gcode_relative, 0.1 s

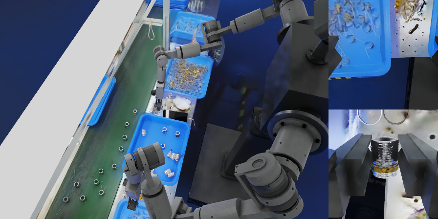R 516 -93 37, 2 16 -99, 17 -97 -16, 22. L 406 476 279, 2 -1 -100, 2 -100 1, 74. Camera 238 678 1275, 16 -52 -84, -95 -30 0

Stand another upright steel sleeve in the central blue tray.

T1 G91 G1 X-3.1 Y7.6 Z19.2 A0.9 B-2.1 C1.2 S0.0
